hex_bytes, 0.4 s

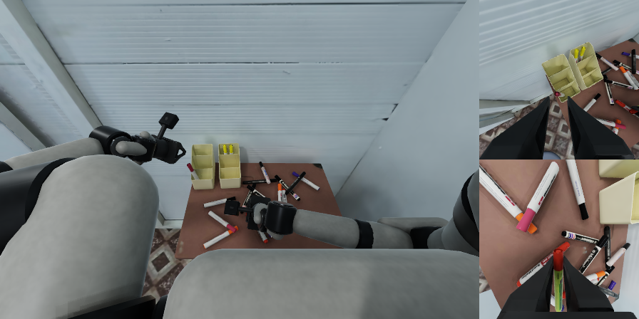R 41 597 306, -21 90 38, 14 -36 92, 15. L -208 429 457, 31 71 64, 90 0 -43, 29. Base. Camera 654, 0 72 70, 100 0 0

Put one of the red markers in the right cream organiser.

8D2A09676758AB99CDFFF800800800800800800AA0800800800
